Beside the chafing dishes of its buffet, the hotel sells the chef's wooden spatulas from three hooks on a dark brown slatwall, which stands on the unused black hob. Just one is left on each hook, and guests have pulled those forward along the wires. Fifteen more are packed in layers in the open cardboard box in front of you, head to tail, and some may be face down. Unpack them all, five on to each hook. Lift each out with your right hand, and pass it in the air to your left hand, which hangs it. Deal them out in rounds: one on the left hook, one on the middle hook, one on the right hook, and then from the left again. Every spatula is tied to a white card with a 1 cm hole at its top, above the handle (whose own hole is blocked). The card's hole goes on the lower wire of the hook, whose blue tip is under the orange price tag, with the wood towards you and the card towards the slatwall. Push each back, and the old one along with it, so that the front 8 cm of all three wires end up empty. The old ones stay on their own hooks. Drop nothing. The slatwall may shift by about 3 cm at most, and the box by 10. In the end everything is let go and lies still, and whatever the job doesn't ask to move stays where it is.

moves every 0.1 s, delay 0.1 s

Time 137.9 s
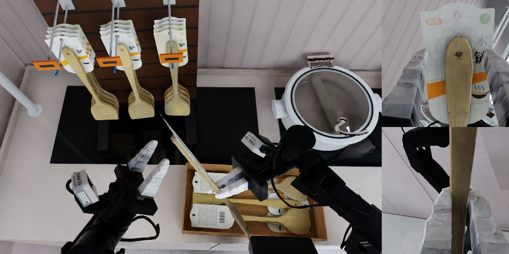C565 R513647282410492456458547578016 L490610292554445563543454423049

L516498509499503500492
L514500510498503500492
L509500508
L507500506
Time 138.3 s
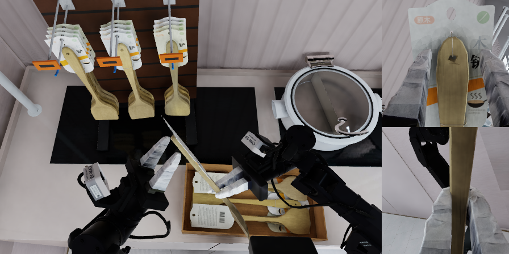C565 R513647282410492456458547578016 L494609294555445563541453422042

L504501504500500501460
L503502503500500501460
L502501502500500500473
L502501502499500500477
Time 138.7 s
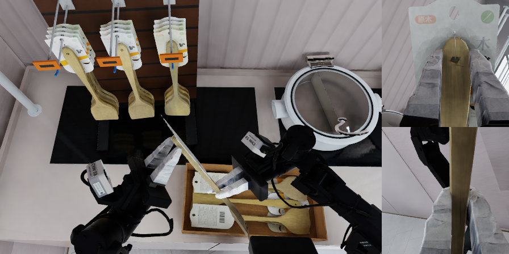C565 R513647282410492456458546578016 L495609295555445563541453422024

L502501502499501500477
L502501502500501500477
L501501503
L501501502
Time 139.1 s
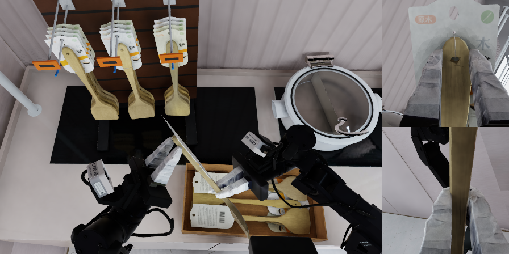C565 R513647282410492456458546578016 L495609295555444562541453422024

hold
hold
R499500499500500500535
R499500499500500500535
R499500499500499500526
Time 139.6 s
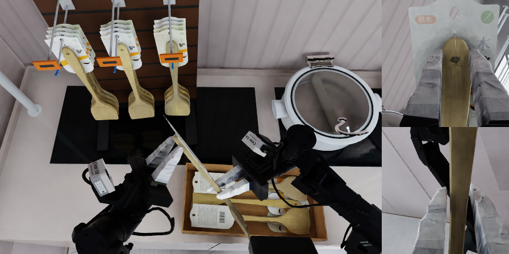C565 R513647282410492456458546578033 L495609295555445562541453422024

R500500500500500500507
L499499498
L499499499
hold
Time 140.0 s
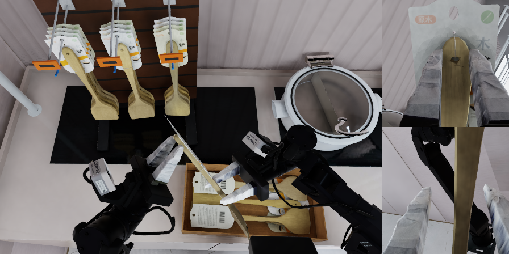C565 R513646282410492456458546578050 L495610296555445563541453422024

R503502502
R507503503
R516507506 L497501502500498501490
R524510509501502500500 L495503504500496502490
R532513514505508497500 L479513518500483508490
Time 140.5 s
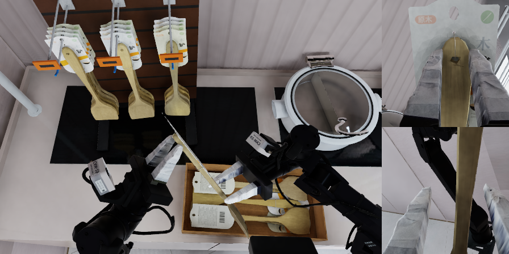C565 R517648283411492456458545578050 L495610296555445563543453423024

R536515516509513495500 L464522530500472513490
R534515514510515492500 L450525536498465514490
R529516512512514490500 L442524537498463514490
R521521510513512487540 L437520537498466513490
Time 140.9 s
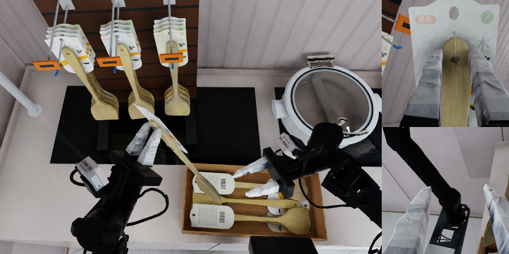C565 R530654288404505471475535590050 L481618307537453580575464444024

R517524510514511486540 L434517538498468511490
R522529508515509482536 L431520537498470512490
R528532508517509479517 L431522533498472512490
R541531505517507475506 L430527525497475513490
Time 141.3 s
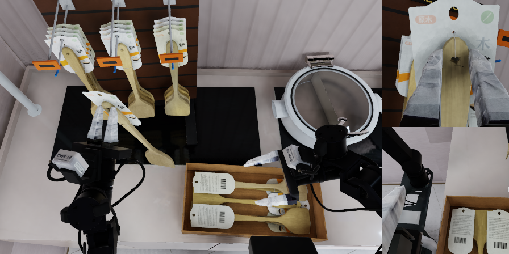C565 R538667293406532490495516599097 L457623320508456589596479481024

R551532501516505473500 L432530520496478514490
R547523499511503478500 L442526522495482511490
R538516495507501483500 L454522527496487507490
R521507497504501491500 L474513526498494504490
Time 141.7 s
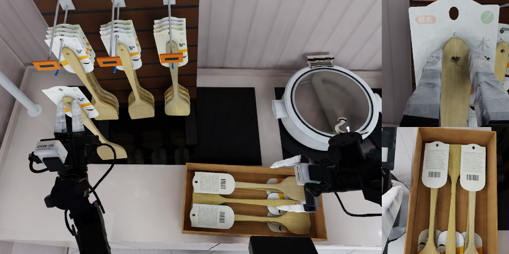C565 R557679292424565505502495600100 L433633329490459591599498510024

R508501499 L487507524
R502500501 L496503515
L500500506
L501500502
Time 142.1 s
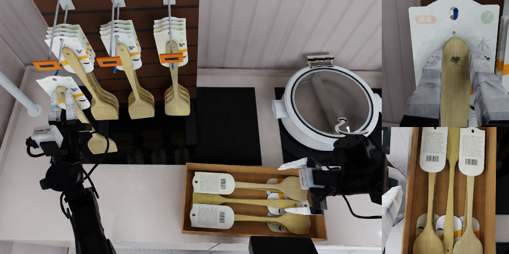C565 R559680292426567505502494600100 L429635336489461591599499511024

hold
hold
hold
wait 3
R498510506499500497489 L500500501
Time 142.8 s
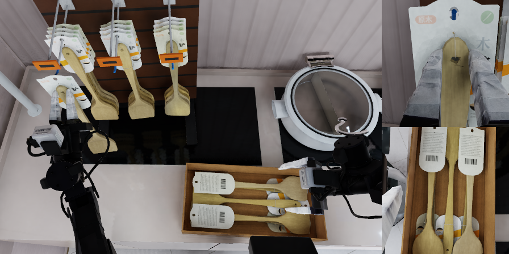C565 R559680292426567506502494600100 L429635336489460591599499511024

R496520512499501495489 L500499502
R492543523497502490481 L500499503
R489561530496502486486 L499501504
R490579532495501482481 L499502505
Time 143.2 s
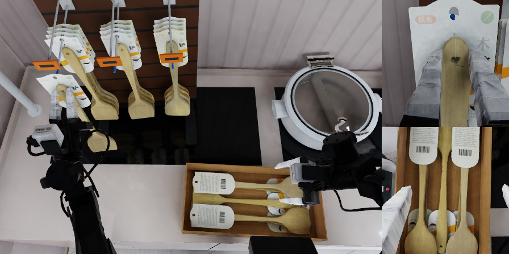C565 R557693300434575507504494600077 L430634336489460591599499511024

R493586529495501481487 L499502506
R497583521495501482482 L499502505
R500578515495500483487 L499503505
R502563508496499486481 L499504505
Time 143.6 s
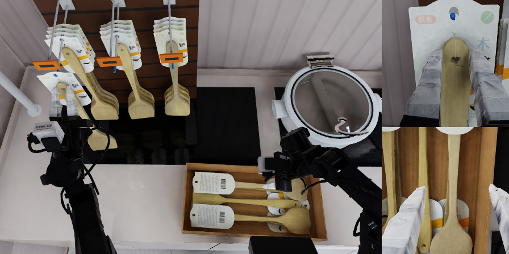C565 R556722310453588505505498600057 L429634338489460591599499511024

R501551503497499489487 L499504505
R500534500499499492493 L499503504
R500524499499499494500 L499502502
R499513498499499497500
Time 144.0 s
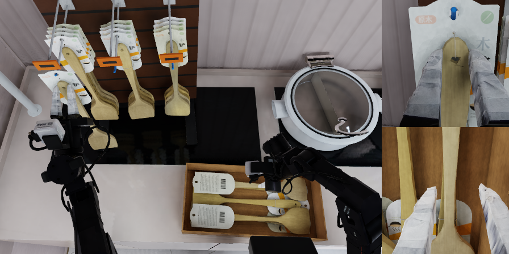C565 R558740312467594501505500600041 L429635339489460591599499511024

R498508499
R498504499
R498502499
R499501498
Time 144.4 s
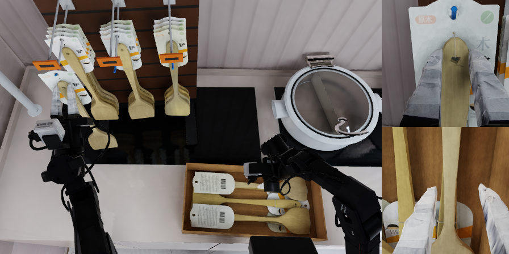C565 R558742312468595501505500600040 L429635339489460591599499511024

hold
R499500499
R498500499
hold
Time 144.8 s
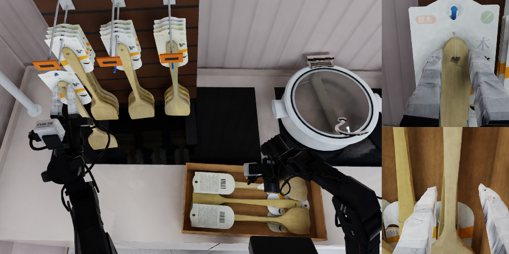C565 R558743312468595501504501600040 L429635339489460591599499511024

hold
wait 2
R500508499 L500502503500500500507
R500515497 L500504505
R501522495 L499506508499500500519
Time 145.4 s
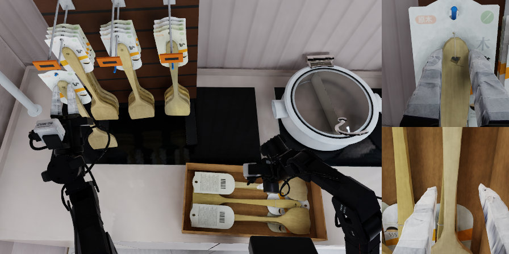C565 R557745312468595502504500600040 L429636340489460591599500512024

R501524495 L499506510499500500518
R500520497 L497504521500500499511
R500516498 L495504531500501499500
R500509499500500500491 L494506541504502500500
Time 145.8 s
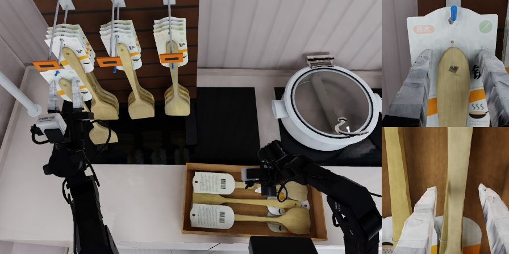C565 R557752311468595501504500600040 L429634345490458590599500511041

R500505499500500500491 L492507547507502501500
R500502500500500500464 L492511548508501500500
R500501500500500500468 L491513546508501500500
R500501500500500500484 L494514537504501500500
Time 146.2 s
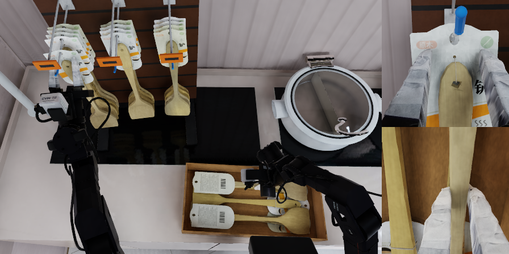C565 R557753311468595501504500600017 L427632359492444582599500510041

R500501500500500500484 L494514529501500499500
R500501500500500500484 L496510518
L498509512
R500494500 L500508497496500499500
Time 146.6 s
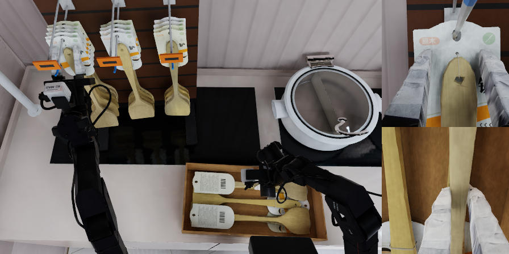C565 R557753311468595501504500600017 L426633365492441580599500510041

R500487500 L501508484494500499500
R500472497 L504504457491500499508
R499460497 L508494434491500499508
R498451495 L510483419492499499505
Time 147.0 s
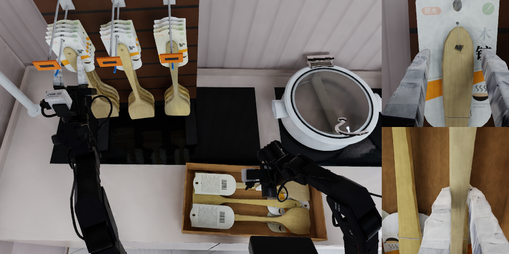C565 R558749309470595499503502600017 L426640359491452587600499510047

R498451493 L513479416493499500500
R498463493 L511479432496499501500
R498473495 L508483450498499501500
R500486497 L504491474
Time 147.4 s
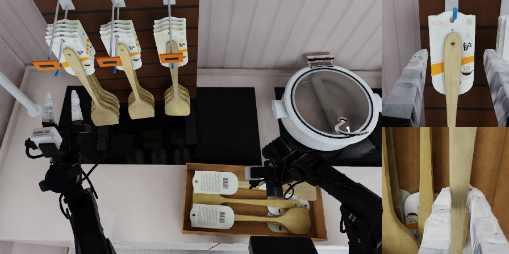C565 R557732306469595500503501600017 L430633331491460591600500509049

R500493499 L501498489
R500496500 L500502498
R500497500 L499504500
R500497500 L499504500
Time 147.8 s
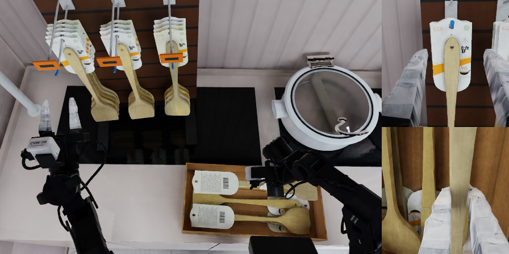C565 R557731306469595500503501600017 L430632329491460591599500510049

R500497500 L499503500
R500498500 L499502500
hold
hold
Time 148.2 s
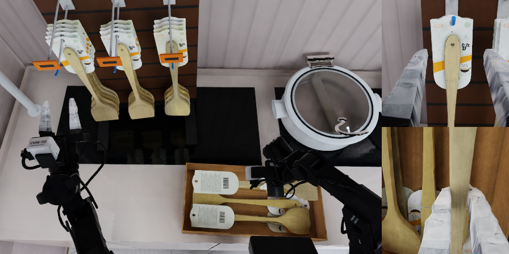C565 R557731306468595501503500600017 L430633329490461592599500510049

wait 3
R495493499500502503490 L504496497501502499500
R490486499500504507490 L508492494502503499500
R479470498500506515490 L518483487505507498500
R470457498500508520490 L527476482507511497500
R464443494498508526490 L536471477508514495500
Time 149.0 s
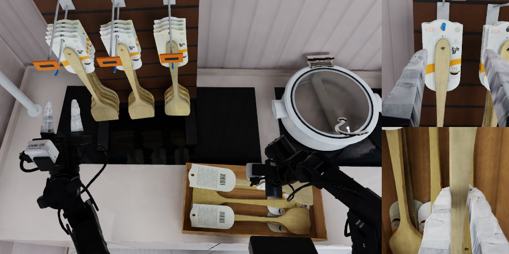C565 R550721305453588502513504599017 L434629325497458591600494501049

R461435491495508530490 L542469474509518493500
R462430489492506531490 L547469472508522490500
R463428487490503532490 L548470472507525488500
R462428486486498532490 L551473473504531485500
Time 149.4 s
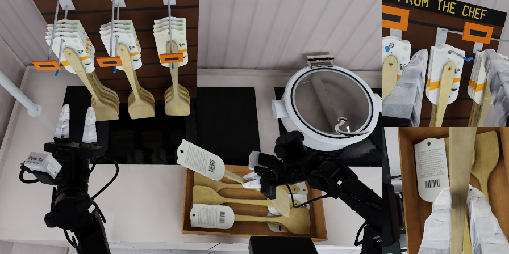C565 R536698301424565500518522596017 L448621318512451586595480476049

R462429485483494533490 L553476474502537482500
R462430484484489532490 L553477469499538483500
R463435481487484530490 L552479464497538486500
R470437476492482526490 L550480457498531494500
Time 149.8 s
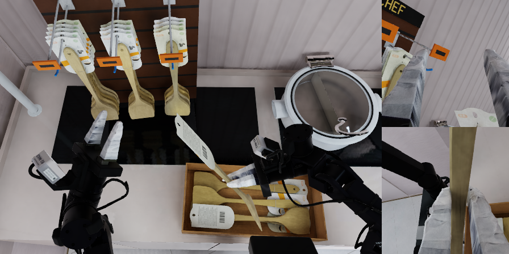C565 R521669293405522479492549587017 L468613307539446574562456435049

R479437470497482524490 L548482454500525500500
R488456477500487516490 L540489466500516503500
R496473485503493511490 L532495480499508504500
R499489495501498505490 L522500490498505503500
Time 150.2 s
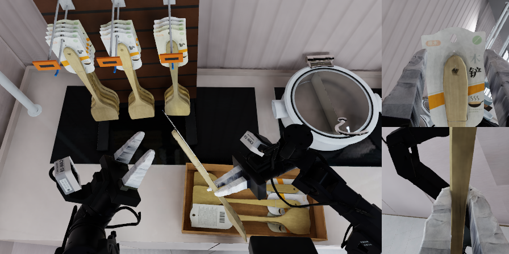C565 R513648284409494459461548579017 L484609295558448563543454422049

R499498499 L516501493499504502500
R499502500 L507500497
L504498496
L501497497
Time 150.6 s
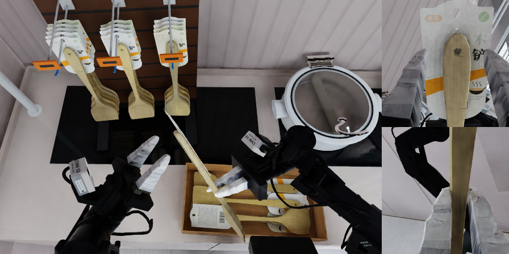C565 R512647283410492458459546579017 L489610293562451562541453422049

L500498498
L500498499
L500498499
hold
hold
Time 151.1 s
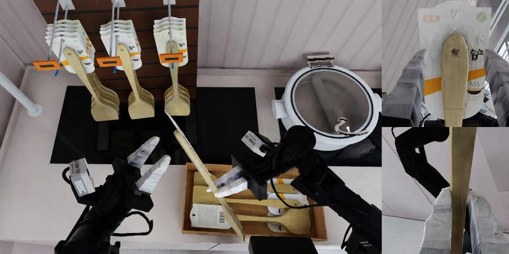C565 R512647283410492458459546579017 L489609293562451561541453422049

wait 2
L505500502500498500500
L509500504500496500500
L516500505
L518499506
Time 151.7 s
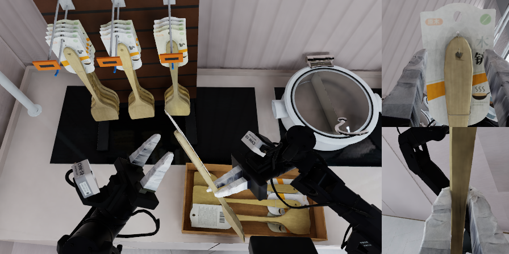C565 R512647283410492458459546579017 L491609294558450564546455423049

L516499508499502500492
L514502511498502500492
L510502508
L506502506
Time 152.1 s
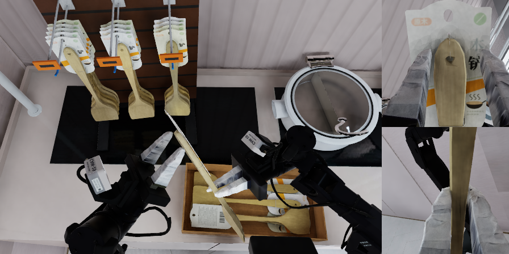C565 R512647283410492458459546579017 L495608295559450563544455423043

L503501504499500500460
L502501503499500500460
L502502502499501500473
L502502502499501500477
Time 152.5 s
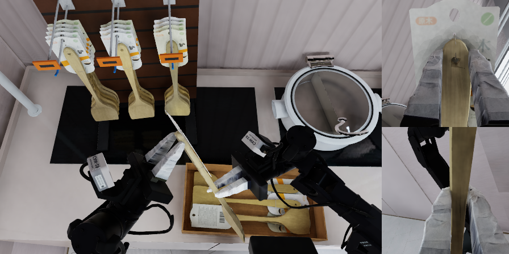C565 R513647283410492457458546579017 L496608296559450564544454423023

L502502502500500501477
L501502502500500501477
L501502502
L501501502
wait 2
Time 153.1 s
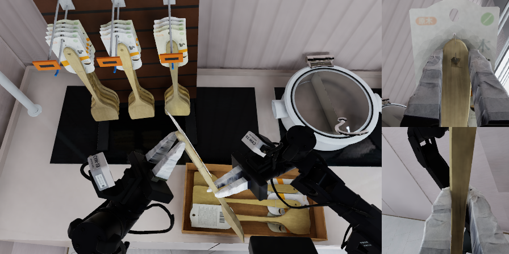C565 R513647283410492457458546579017 L496607296559450563544454423023

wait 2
R500500500500500500534
R500500500500500500534
R500500500500499500526
R500500500500499500507 L498498498
L498498498
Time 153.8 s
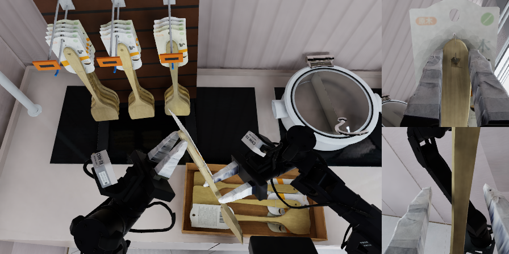C565 R513646283410492458459546579049 L497609297560451564544454423023

L499498498
L499499499
R503501501
R507503502
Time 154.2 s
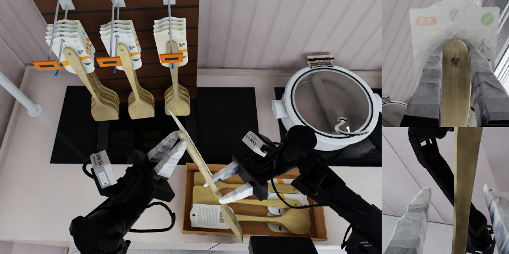C565 R513646283410492457458546579050 L497608297560451563544454423023

R516508507501502499500 L498501502500498501490
R524511509502503499500 L496503504500496502490
R534515512507509496500 L483515517501482508490
R539519514511515492500 L470526529501469515490
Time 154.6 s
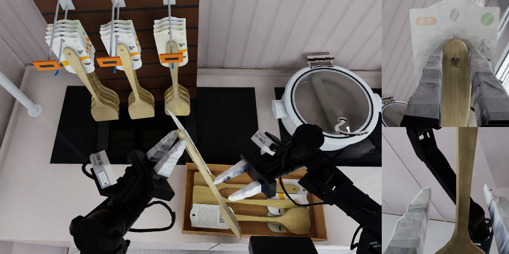C565 R521651286408496461463542583050 L494610300555452569555459427023

R542522512514518487500 L462532540499462516490
R542523509518518484500 L458530545498460514490
R541530509520516479540 L461528547498463512490
R541535512522514476540 L464530550498466511490
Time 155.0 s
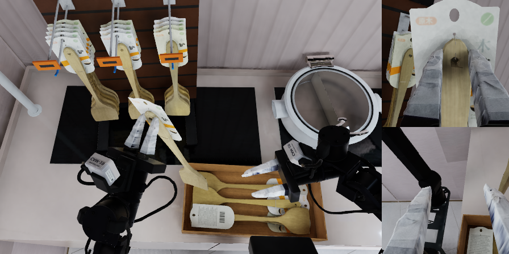C565 R538662291404525488494522597064 L478620315519459589592475470023

R543536509520508473536 L466532542498471513490
R545538505516504471517 L467534533497475515490
R539529501511500476507 L469527531497480513490
R532521498506498481500 L473520532498485510490
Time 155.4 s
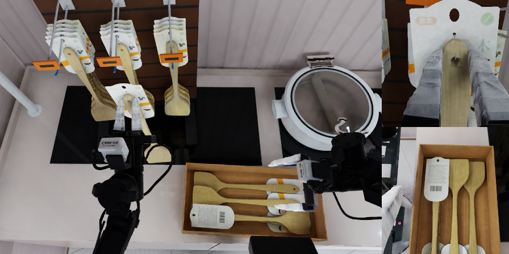C565 R553676293418557504504498600100 L467630328495462592600492502023

R517510500503499490500 L483511529499491506490
R505503501 L492508527499497502490
L497503516
L498502507
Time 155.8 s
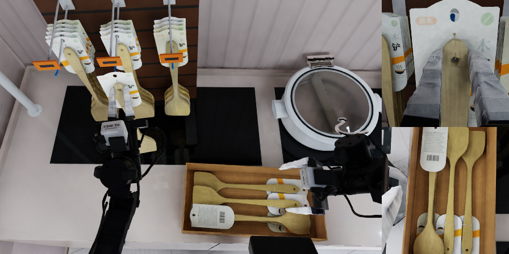C565 R559679292426567505502495600100 L461635339488462592599500513023

hold
L500498500
hold
hold
hold
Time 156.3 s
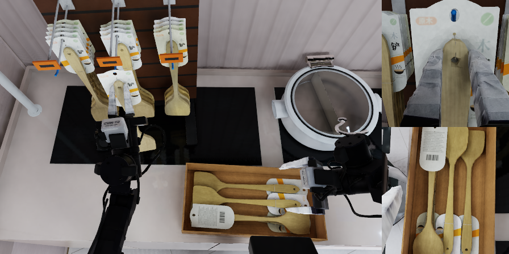C565 R559679292426567505502494600100 L461635339488462592599500513023

hold
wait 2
R497510502499500498488 L500500501
R493520503498501495488 L500500502
R488545501496501489481 L499500503
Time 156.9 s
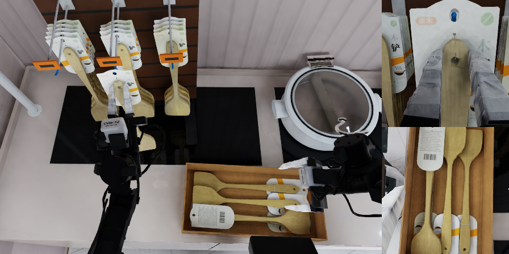C565 R559681293427568507503493600093 L461634339488461591599500513023

R484564499494500486487 L499501503
R486581491492500482482 L500501504
R489588485493501479487 L500501504
R495585478495499480481 L500502505
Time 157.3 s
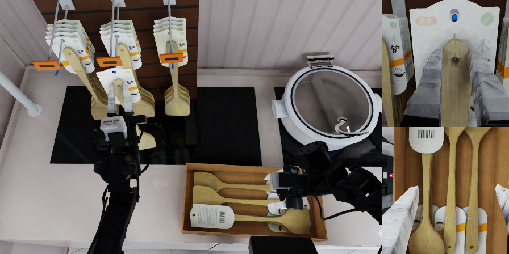C565 R553710294446584505505498600066 L460634340488461591599500513023

R501578475496498482487 L500503505
R506563477497499485481 L500503505
R506550479498499487487 L500503504
R505534486499499491494 L499502503
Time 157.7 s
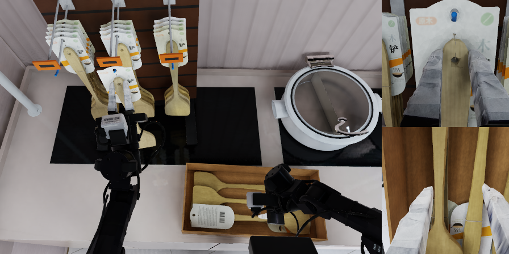C565 R554734287463593502504500600044 L460634341488461591599500513023

R503524490499499494500 L500502501
R502514494500500496500 L500501501
R501508495
R500504497
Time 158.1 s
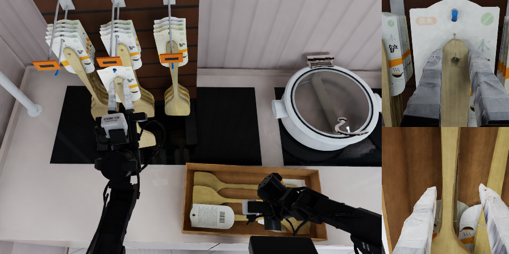C565 R555742284470595502504499600041 L460634341488461591599500513023

R500502498
hold
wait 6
R500508498 L499503502500500500507
R499516497 L499505504
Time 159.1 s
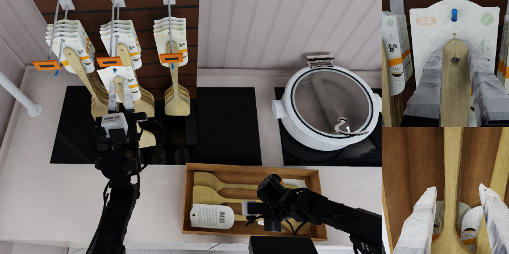C565 R555743284470595502504499600041 L460635342488461591599500513023

R500522496 L499506508500500500519
R501525496 L499506511499500500519
R501520497 L497506522499500500511
R501516498 L495504531501501500500
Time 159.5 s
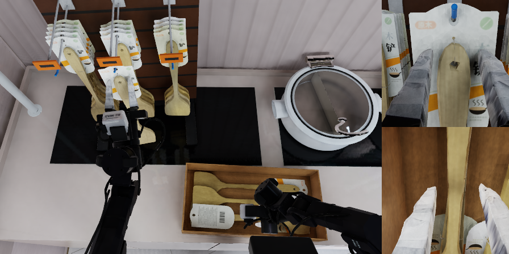C565 R555752283470596501504500600041 L460635345488460591599499513041

R500508500499500500490 L494506541504502501500
R501504500499500500490 L493508547507502502500
R501501501500500500464 L492511548509501502500
R501501501500500500468 L492513547509500502500
